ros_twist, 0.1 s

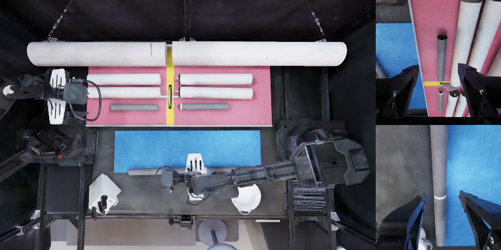R -115 -36 86, 0 0 -100, 100 3 0, 44. L 123 329 222, 2 -35 -94, 100 1 1, 57. Camera 1 1 861, 8 0 -100, 1 -100 1

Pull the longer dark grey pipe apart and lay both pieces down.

right_twist: {linear: {x: -0.002, y: 0.002, z: 0.012}, angular: {x: 0.00, y: 0.00, z: 0.00}}
right_gripper: {position: 0.045}
left_twist: {linear: {x: 0.000, y: 0.000, z: 0.000}, angular: {x: 0.00, y: 0.00, z: 0.00}}
left_gripper: {position: 0.058}
